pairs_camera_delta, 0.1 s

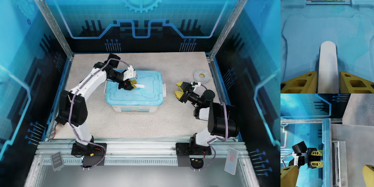R 220 -30 924, -80 -51 31, 1 50 87, 75. L -34 -50 903, 79 34 52, -2 85 -52, 24. Camera 959, 0 -50 -87

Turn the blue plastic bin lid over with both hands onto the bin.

R: position x=+0 y=+0 z=+0 rotation rx=-0.1 ry=+0.0 rz=+0.0 grip=+1 | L: position x=+0 y=-3 z=+0 rotation rx=+0.8 ry=+0.0 rz=+0.1 grip=-11
